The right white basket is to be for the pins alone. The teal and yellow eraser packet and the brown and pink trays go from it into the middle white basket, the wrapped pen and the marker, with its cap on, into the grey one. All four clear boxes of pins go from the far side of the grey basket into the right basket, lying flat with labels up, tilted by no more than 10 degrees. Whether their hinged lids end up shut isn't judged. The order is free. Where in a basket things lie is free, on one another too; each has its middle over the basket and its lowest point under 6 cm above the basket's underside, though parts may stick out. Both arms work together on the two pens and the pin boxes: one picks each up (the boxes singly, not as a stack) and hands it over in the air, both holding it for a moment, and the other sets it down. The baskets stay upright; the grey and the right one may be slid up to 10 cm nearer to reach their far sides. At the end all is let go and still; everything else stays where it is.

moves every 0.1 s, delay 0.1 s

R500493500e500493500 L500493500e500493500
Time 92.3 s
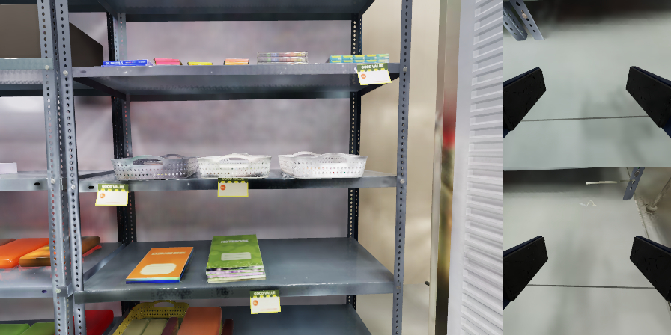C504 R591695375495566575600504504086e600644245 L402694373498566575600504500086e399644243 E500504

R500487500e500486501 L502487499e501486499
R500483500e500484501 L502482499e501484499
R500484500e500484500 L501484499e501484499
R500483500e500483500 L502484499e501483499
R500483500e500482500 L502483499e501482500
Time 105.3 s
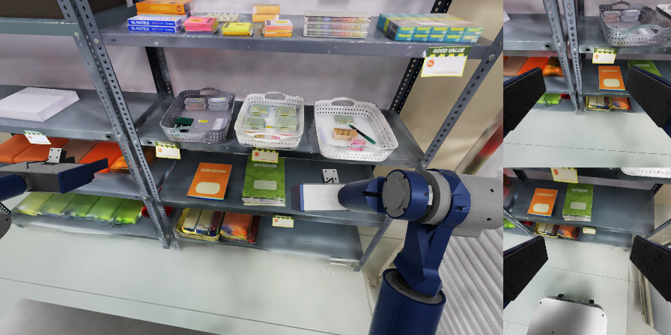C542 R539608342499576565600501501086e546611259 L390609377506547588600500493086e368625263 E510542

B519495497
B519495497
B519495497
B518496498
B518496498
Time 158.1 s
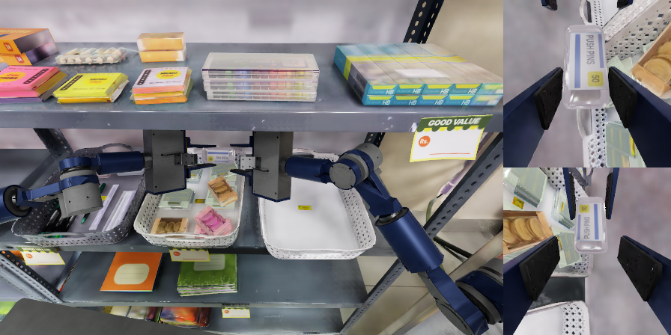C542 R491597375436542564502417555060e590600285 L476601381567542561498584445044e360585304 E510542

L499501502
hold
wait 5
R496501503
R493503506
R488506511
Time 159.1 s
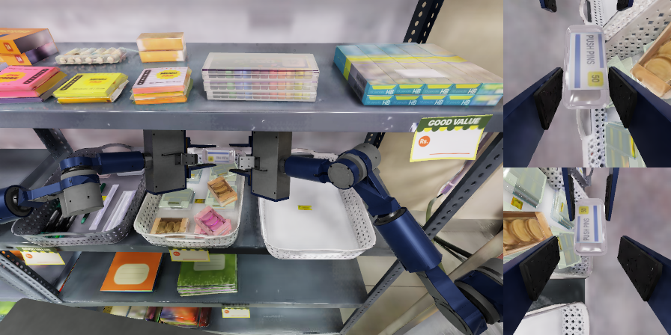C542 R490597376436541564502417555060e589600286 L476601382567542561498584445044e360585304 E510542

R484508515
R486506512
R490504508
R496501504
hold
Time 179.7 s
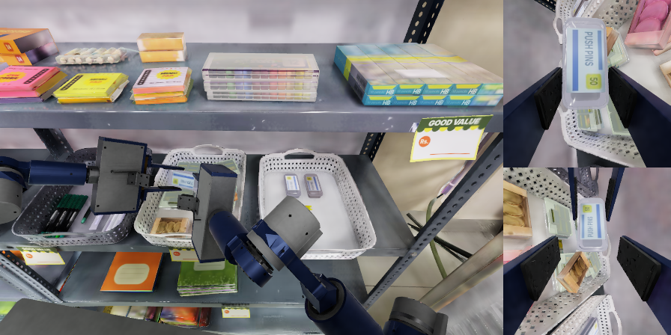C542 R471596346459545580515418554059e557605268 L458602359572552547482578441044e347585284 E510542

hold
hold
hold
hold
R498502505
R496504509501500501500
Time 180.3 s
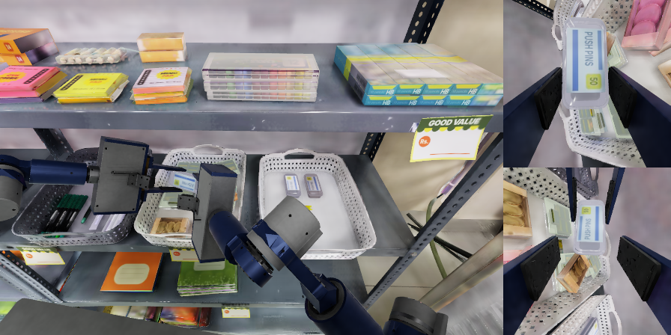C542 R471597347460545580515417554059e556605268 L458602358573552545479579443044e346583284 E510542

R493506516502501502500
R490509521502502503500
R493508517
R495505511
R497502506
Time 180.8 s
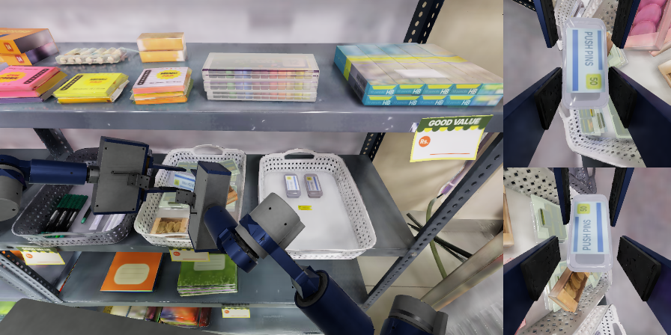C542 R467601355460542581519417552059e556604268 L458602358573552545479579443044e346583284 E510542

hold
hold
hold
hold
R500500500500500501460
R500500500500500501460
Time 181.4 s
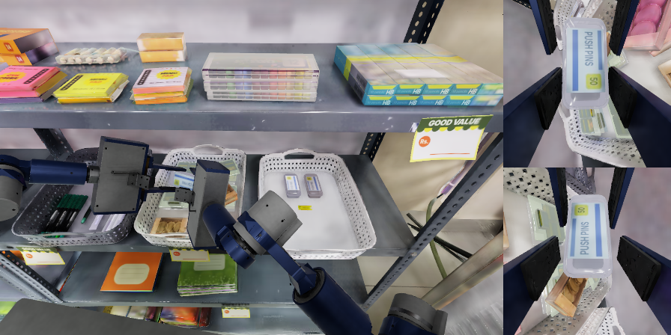C542 R466601356460542581519417552051e555603269 L459601359573552545479579443044e346583284 E510542

R500500500500500500460
R500499500500500500460
R500500500500500500460
hold
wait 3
L500500500500500500514
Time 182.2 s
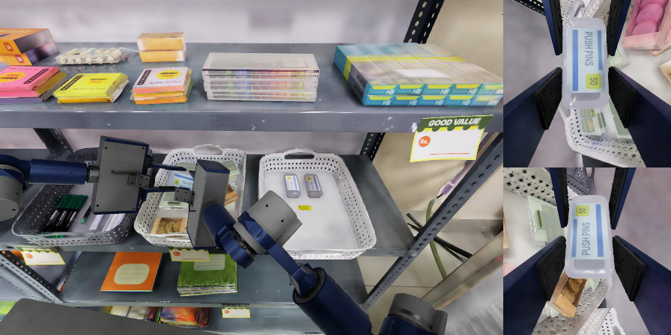C542 R466601356459542581519417552044e555603269 L458601359573552545479579443044e346583284 E510542

L500500500500500500513
L500500500500500500507
hold
hold
hold
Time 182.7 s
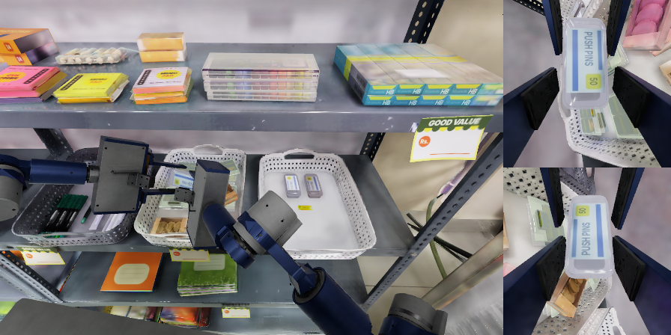C542 R466601356459542581519417552044e556604268 L459601359573552545479579443057e346584283 E510542

hold
R503500499 L497497498
R506500498 L493495496
R524503496496505504490 L486496500502496496500
R541506494492509508490 L480497505503491492500
R554509494488515514490 L475507517500480485500
R563510494485521518490 L472513528498471478500
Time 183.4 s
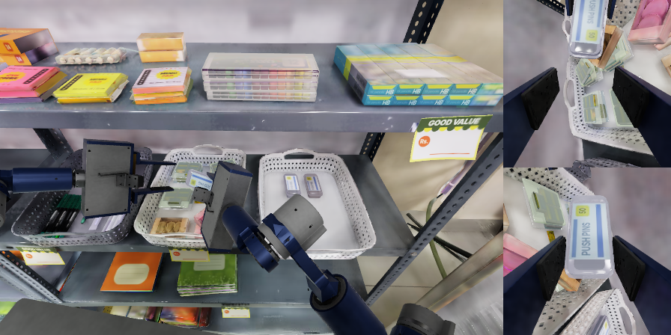C542 R479602354464545582532424556044e559608266 L452599360572543555493583444056e347589273 E510542

R565509493484523518490 L465510528492466475500
R565507493485524519490 L461507524486463473500
R565507494486524519490 L459506523485462473500
R564508494485524519490 L459505523484462473500
R561516494487525518490 L460504523483463473500e588524519
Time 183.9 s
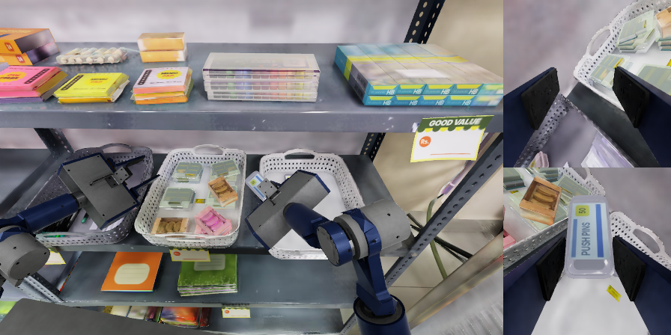C542 R515607352481560578578460549044e559615256 L431605374538530587567556451056e383625255 E510542

R558523494489526517490 L460504522484463473500e581509535
R556527494490526517490 L460504522486462475500
R553530494491526516490 L461504521486462475500
R538523496493519511490 L464506519490459478500
R524514497495512507490 L467508517493457483500
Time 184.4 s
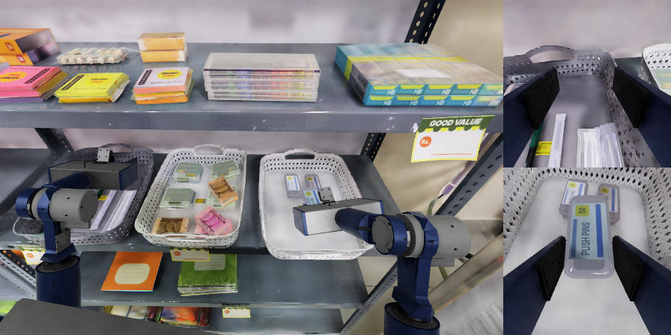C542 R546620350497572570599495509044e556617249 L408608385490548587599504510056e425627275 E510542

R511506498498506504490 L468510514495455487500
R503501500 L469511512496454489500
L470512512496455490500
L470511512496455491500
L471509512496456491500
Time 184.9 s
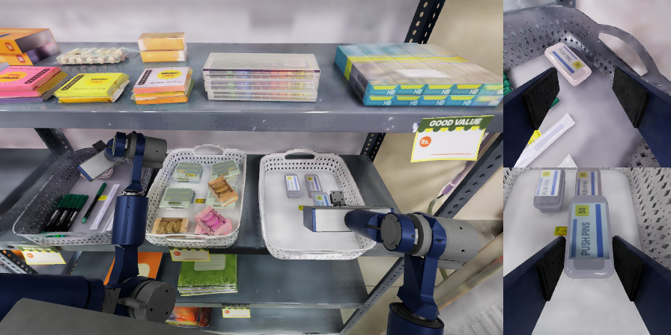C542 R550622349500574568600500501044e555617248 L391617392441564549554487583056e446607296 E510542

L472508512496457491500
L478503509497469494500
L485499506498481496500
L493499503500491498500
L498498501
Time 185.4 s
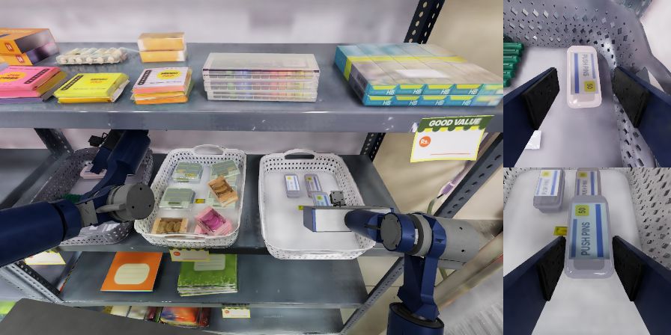C542 R550622349500574568600500501044e555617248 L379621396432573507497488599056e436581321 E510542

hold
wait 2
R500504500 L500505499500500497500
R499507499 L500508499500500495500
R499513499 L500515499500500491500
R500518500 L501521499500500487500
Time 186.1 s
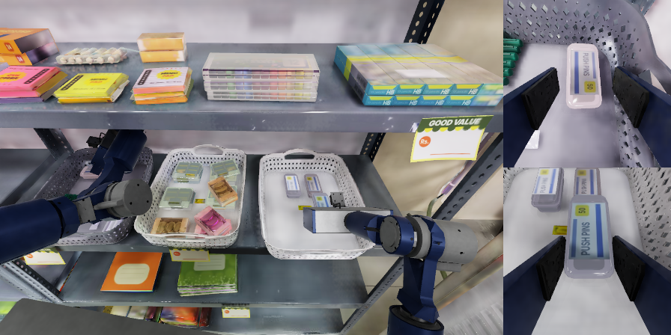C542 R551624349500573568600500500044e555618247 L380623396437577507496488599056e435580322 E510542

R500514499500499499490 L501517499500500488500
R500509499 L500511500501500491500
R500505500 L499505500501500496500
hold
hold
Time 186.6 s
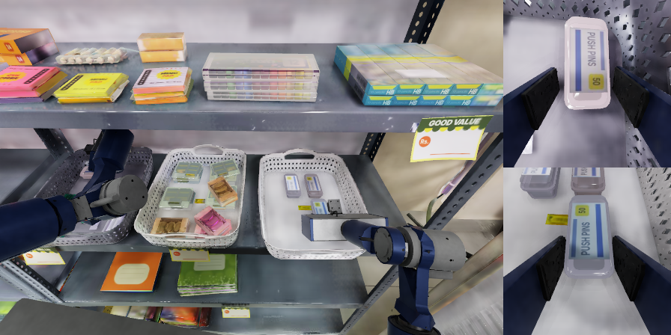C542 R550629349500573568600499501044e557620243 L379630395449586508494488599056e433581322 E510542

hold
R500500500500500500514 L500500500499500500460
R500500500500500500514 L500500500500500500460
R500499500500500500508 L500499500500500500460
L501500500499501500460
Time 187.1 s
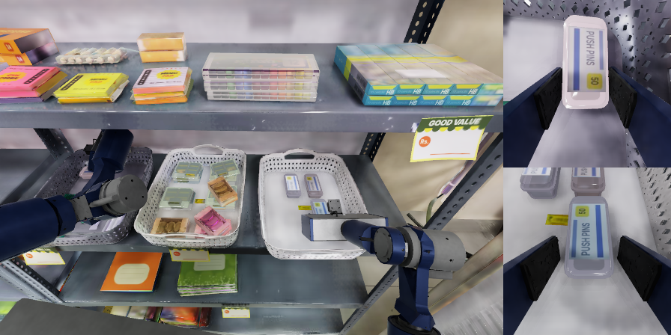C542 R550629349500573568600499501059e557620243 L379630395449586507494488599044e433581322 E510542

L500500501500500500460
hold
hold
R500494500 L500499500
R500489500 L500498500500500501490
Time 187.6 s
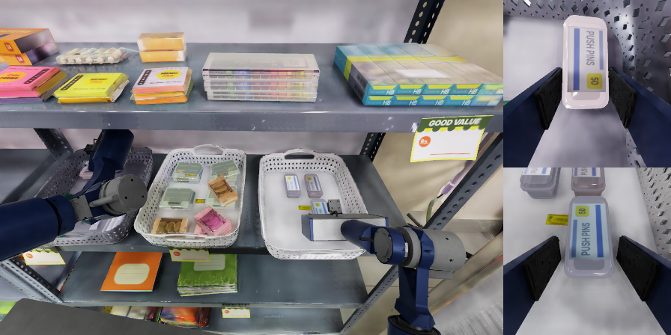C542 R550629349500573568600499501058e558620244 L379630395449586507494488599044e433581322 E510542

R492479502502493497500 L500489500500500507490
R485470503504486494500 L500481500500500513490
R470465507508474488500 L511475497503510515490
R458464510511463482500 L522470494505520516490
R453468511513460480500 L537475489507532512490
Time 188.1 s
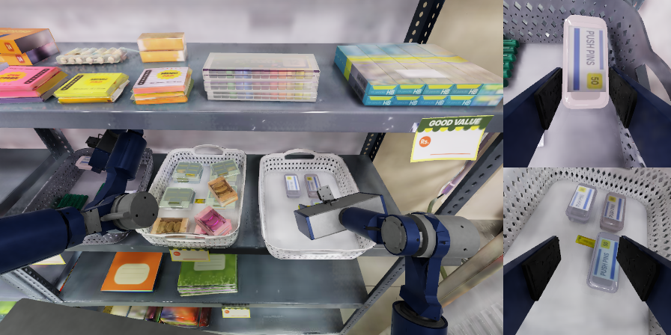C542 R540615351488568572594484531058e561618251 L382620395435574516508485599044e439587316 E510542

R451470512515459479500 L547478487508543509490
R449475512519461479500 L551480485508545508490
R446479512523463480500 L552481485507545508490e508539442
R447482512523465480500 L551484485505545512490e493535451
R450482512523467481500 L551491485503544516490
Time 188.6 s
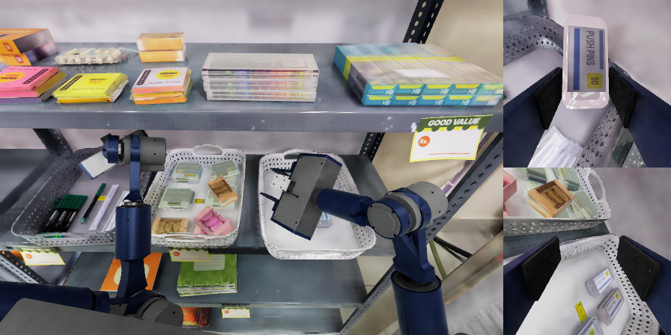C542 R511601357456552573535435568058e575616266 L408606389459557572580484558044e452612286 E510542

R465486508517477487500 L551497485501542519490
R479491505511486492500 L551501484501541523490
R489497502505493496500 L551501484500541523490
R498498501 L550500484500541524490
L551498484503541524490
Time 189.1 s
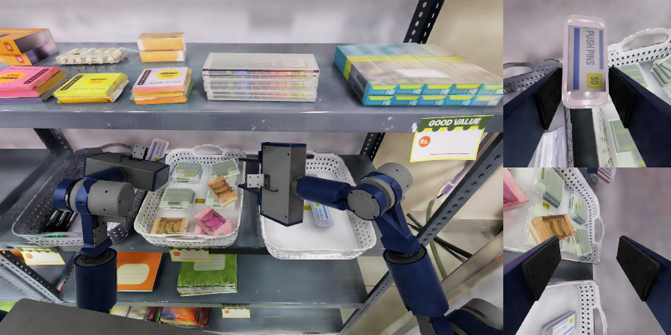C542 R497596360441544568502417556058e583611274 L436605381506550587595522480044e436625275 E510542

L552498484505540524490
L555497483509540524490
L557495482512540523490
L555495482513538522490
L553495483514537521490
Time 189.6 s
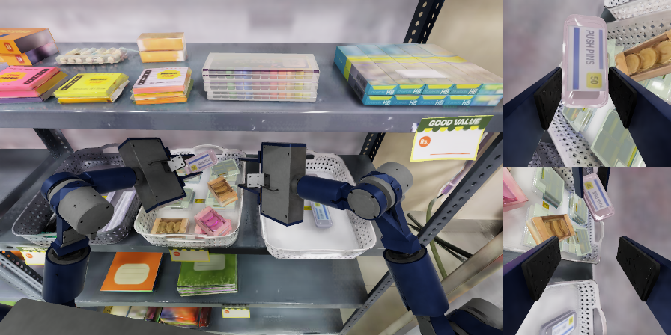C542 R497596360441544568502417556058e583611274 L467603373547550573537564432044e414625285 E510542

L539496487510527515490e475482529
L524497492506517509490e485485522
L511499497503508505490
L502499500
hold
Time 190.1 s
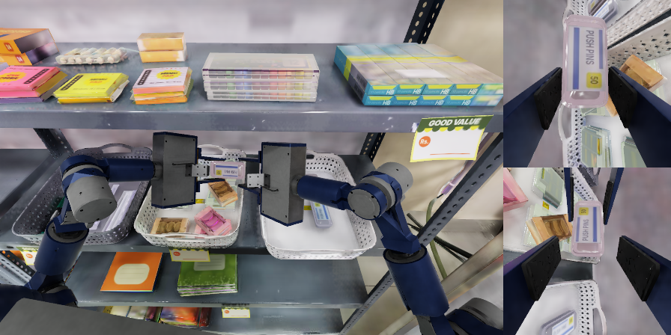C542 R497596360441545568502417556058e583611275 L483602368561553559497576435044e404619296 E510542

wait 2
R497502503
R494504507
R489507513
R485510517501501500500
R488508513
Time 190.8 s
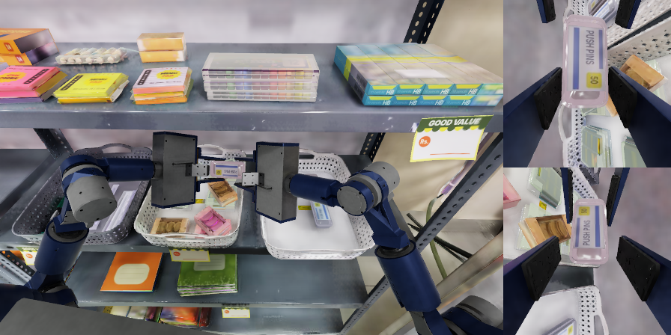C542 R493599364442545568502417556058e581610275 L483601368561553559497576435044e404619296 E510542

R492505509
R496502504
hold
hold
hold
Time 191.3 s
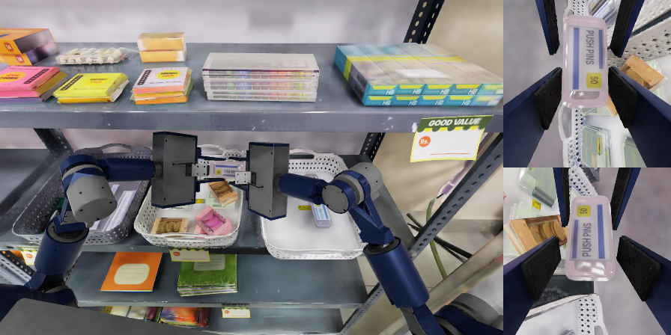C542 R490601367442544568502417556058e579609275 L483601368561553559497576435044e404619296 E510542

R500500500500500500460
R500500500500500500460
R500500500500500500460
R500500500500500500460
R500500500500500500460
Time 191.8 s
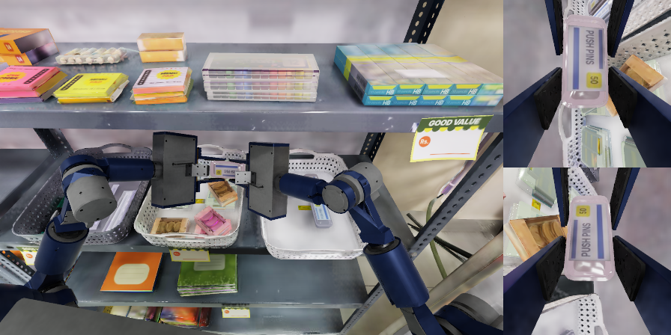C542 R490601367442544568502417556044e579609275 L483601368561553559497576435044e404619296 E510542

hold
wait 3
L500500500500500500514
L500500500500500500513
L500500500500500500507
hold
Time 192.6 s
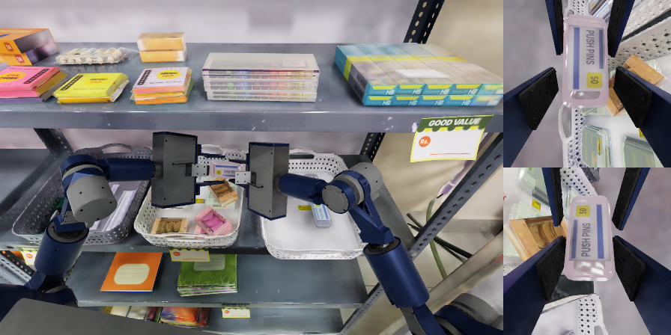C542 R490601367442544568502417556044e579609275 L482601368561553559497576435058e404619296 E510542

hold
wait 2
R502499500 L496496497
R504500500 L492493493
R514502497496504503490 L479492494499496497500
R524504494493509506490 L467492496497492494500
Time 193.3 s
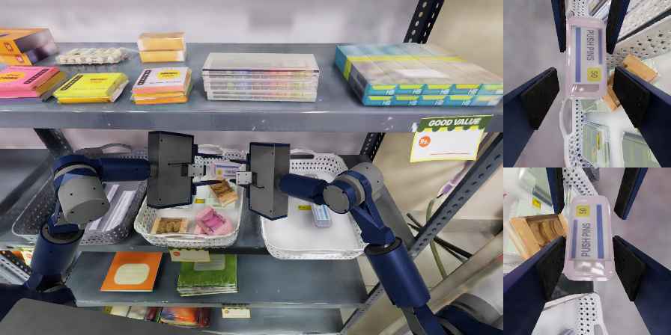C542 R492601367442545569503418557044e578610274 L480599366561553560498576435057e403619295 E510542

R533507489487519511490 L453499504494486489500
R539509484481527516490 L442503513493481484500
R540508481478532518490 L438506515491479483500
R541507480478535520490 L438506515489479482500
R538511481480535520490 L439506514488479481500
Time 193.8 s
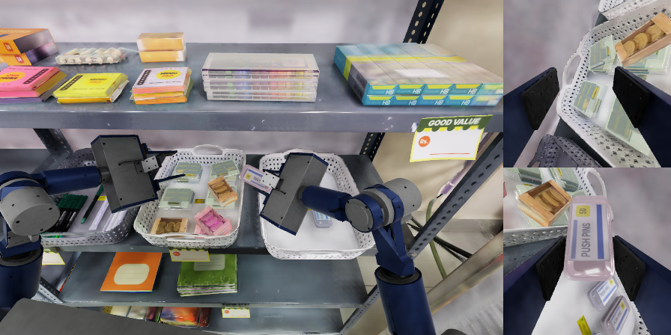C542 R512605360463556574552446566044e569615264 L451599371552546572539562432057e397624282 E510542

R536516482481536520490 L439505514488478481500e491502486
R531525483485538520490 L439505514487478480500e491499493
R527531486488539520490 L439504513487479480500
R521532488491532516490 L440504513487480481500
R516531491493525512490 L441504514487480481500
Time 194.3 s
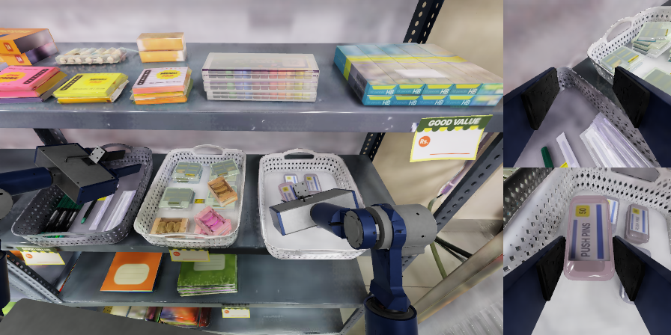C542 R530617352492569571598491519044e553614250 L416602377538547580582523448057e393625276 E510542

R508517495496513506490e499501495 L468501508493489490500e497496508
R502512498499504501490 L484499504497494495500
R502517500500503501490 L480501505496493493500
R501515500 L487501503498496496500
R500509500 L497500500
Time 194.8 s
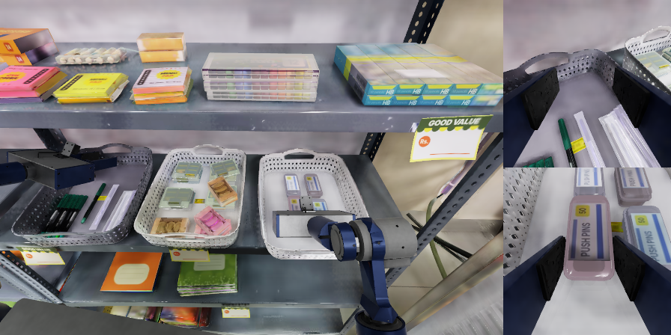C542 R534627350499572569600500501044e552616244 L400603381531550581593501464057e392623280 E510542

R500504500
hold
hold
hold
R500500500500500500514
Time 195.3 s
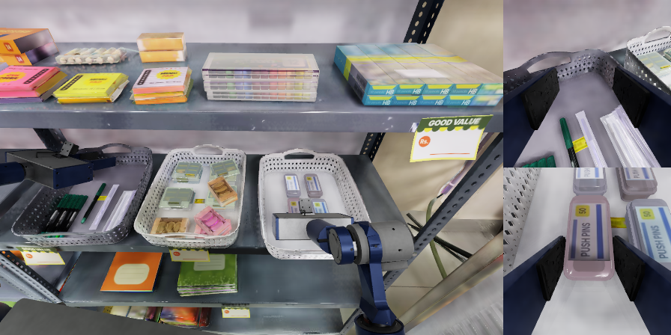C542 R534629350499572569600500501044e553617243 L400603381531550581593501464057e392623281 E510542

R500500500500500500514
R500500500500500500508
hold
hold
hold
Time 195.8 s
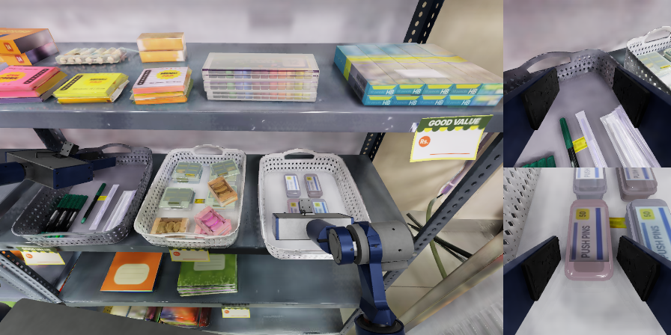C542 R534629350499572569600500501058e552616244 L400603381531550581593501464057e392623281 E510542

hold
R500495500
R500490500
R503478496499499500500
R506468493
R504480497e499494513 Le500499501
R509476492498500500500
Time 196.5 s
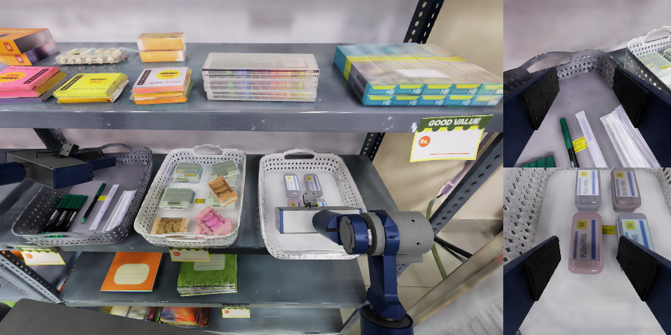C542 R535620348499573568600500502058e550613247 L400603381531550581593501464057e392623281 E510542

R509481492e500493515 Le500499501
R510474490498501500500
R513474488497500500500
R509478491498500501500
R504490495
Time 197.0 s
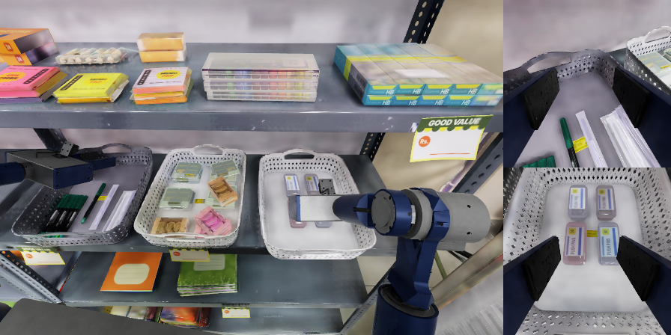C542 R540608343499576564600500502058e548609255 L399603381531550581593501464057e392623281 E510542

R501496500
R501499500
hold
hold
hold
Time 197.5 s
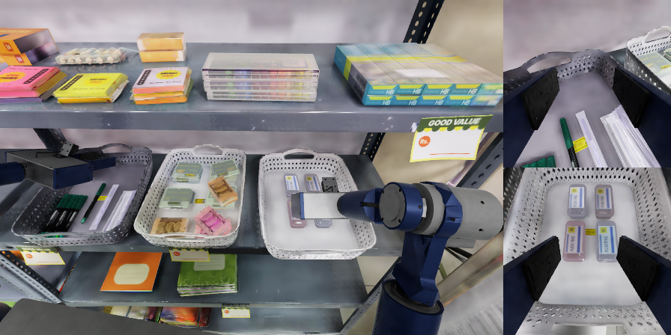C542 R541607342499577564600501502058e547607256 L399603381531550581593501464057e392623281 E510542

hold
hold
hold
hold
hold
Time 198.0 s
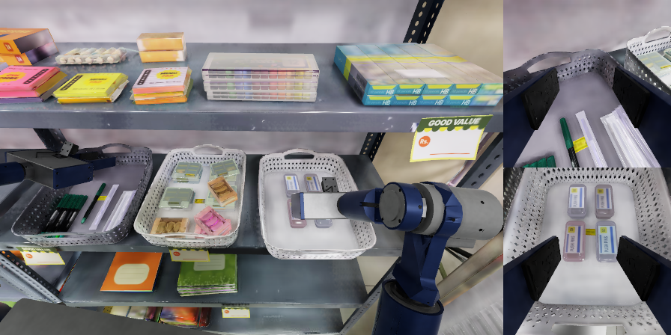C542 R541607342499577564600501502058e547607256 L399603381531550581593501464057e392623281 E510542

hold
hold
hold
hold
hold
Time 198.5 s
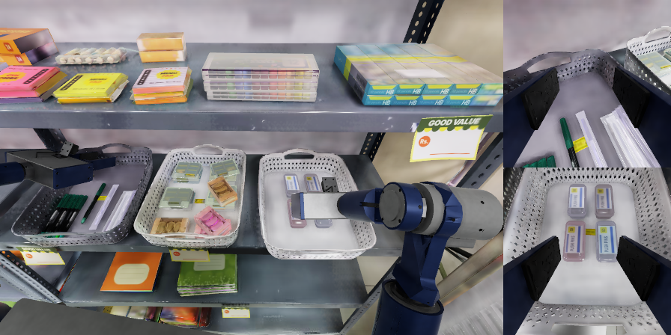C542 R541607342499577564600501502058e547607256 L399603381531550581593501464057e392623281 E510542

done
